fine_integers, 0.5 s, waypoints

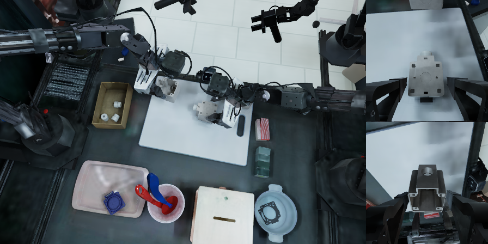R -184 -126 134, 5 43 -90, -97 22 5, 53. L -163 21 70, -11 -63 -77, -99 15 1, 60. Camera 153 -24 769, -34 -5 -94, -15 99 0
-18384,-12578,13361,-17272,21947,4453,5325,-16273,2116,7028,16666,-19321,5827,5987

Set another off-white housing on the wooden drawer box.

-4189,-7660,20022,-16691,22327,4075,3960,-16196,2227,5333,16776,-19507,5753,6138
